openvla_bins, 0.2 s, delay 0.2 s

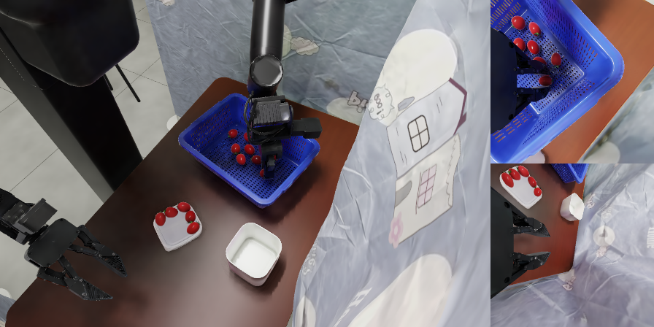R -254 233 592, 68 66 31, -38 68 -62, 40. L 65 25 919, 1 56 83, 12 82 -56, 28. Camera 803, 0 -57 -82

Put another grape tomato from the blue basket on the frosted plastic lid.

128 128 128 128 128 128 98 112 115 90 124 133 141 56
